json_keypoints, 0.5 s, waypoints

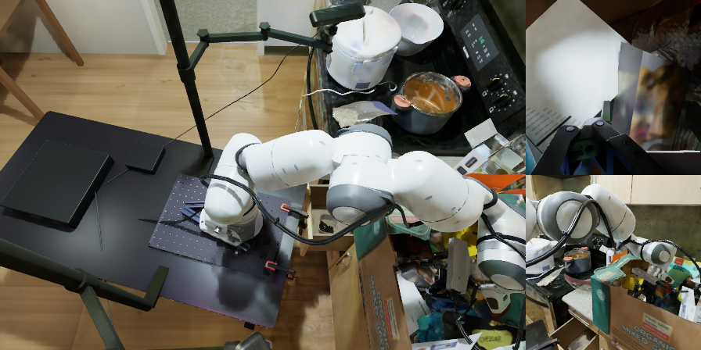R 585 -62 554, -48 4 -87, 11 99 -2, 70. Camera 161 -354 1513, -12 47 -88, 97 24 0
{"arm": {"points": [642.7, -66.5, 658.6, 579.8, -106.9, 554.5, 589.3, -17.2, 553.0]}}

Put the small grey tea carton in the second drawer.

{"arm": {"points": [644.2, -66.3, 657.1, 583.2, -87.1, 552.8, 588.2, -37.5, 552.0]}}
